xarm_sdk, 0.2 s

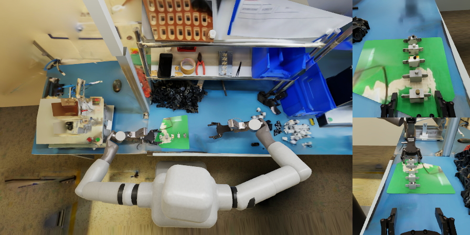R 354 -170 99, -8 94 -35, 100 8 0, 69. L 326 155 15, 8 -90 -42, -100 -8 0, 66. Camera 72 30 1203, 32 1 -95, 3 -100 -1
right.set_servo_cartesian([353.7, -170.1, 99.1, 179.5, -69.8, 95.3])
right.set_gripper_position(833)
left.set_servo_cartesian([326.0, 155.2, 14.5, -179.4, -65.0, -85.7])
left.set_gripper_position(801)

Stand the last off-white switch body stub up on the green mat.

right.set_servo_cartesian([353.6, -169.8, 99.2, 179.2, -69.8, 95.4])
right.set_gripper_position(843)
left.set_servo_cartesian([326.0, 155.1, 26.5, -179.3, -65.0, -85.9])
left.set_gripper_position(850)
